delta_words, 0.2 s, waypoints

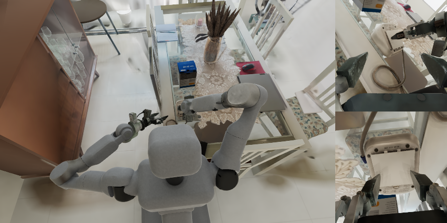R 88 1071 696, -5 85 52, -99 1 -10, 54. L -56 1008 603, 70 37 61, 71 -46 -54, 87. Camera 1143, -2 85 53, 100 3 0

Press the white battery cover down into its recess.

R down 10 away 1 tipaway 0 close 1 L right 0 open 1
